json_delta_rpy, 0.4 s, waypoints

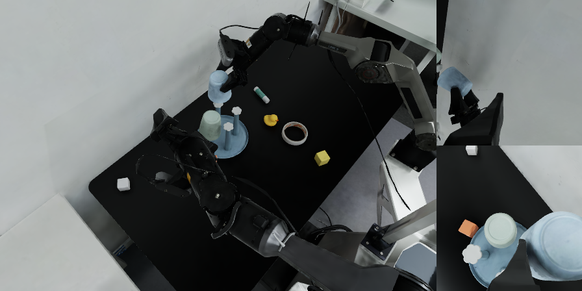R 547 -44 231, 39 47 -79, 81 -59 5, 62. L 429 230 387, 90 -36 -25, 40 44 81, 100. Camera 136 430 885, 35 -38 -86, -74 -67 0

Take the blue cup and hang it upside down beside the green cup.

{"right": {"position": {"x": 0.4, "y": 4.1, "z": -43.5}, "rotation": {"roll": 0.0, "pitch": 0.6, "yaw": 0.0}, "grip": 0.48}, "left": {"grip": 1.00}}
